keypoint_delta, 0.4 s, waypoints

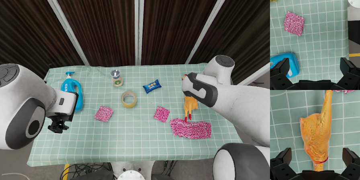R 332 782 332, 0 100 -1, -100 0 9, 85. L -280 573 154, -1 100 1, -9 1 -100, 85. Camera 890, -2 90 43, 100 2 0

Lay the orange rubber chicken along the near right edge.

R500525500500500500500500500
